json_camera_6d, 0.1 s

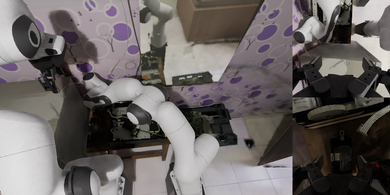R -331 60 1282, 3 56 82, -16 82 -55, 73. L -339 -60 668, 3 56 83, 10 82 -56, 85. Camera 1135, -3 -57 -82
{"right": {"position": [-0.331, 0.060, 1.282], "rotation": [0.987, 0.116, -0.112, -0.159, 0.817, -0.554], "gripper": 0.073}, "left": {"position": [-0.339, -0.060, 0.668], "rotation": [0.994, -0.100, 0.038, 0.104, 0.821, -0.562], "gripper": 0.085}}

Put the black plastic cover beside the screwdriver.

{"right": {"position": [-0.309, 0.036, 1.209], "rotation": [0.973, 0.172, -0.151, -0.227, 0.807, -0.546], "gripper": 0.074}, "left": {"position": [-0.339, -0.060, 0.668], "rotation": [0.994, -0.100, 0.038, 0.104, 0.821, -0.562], "gripper": 0.085}}
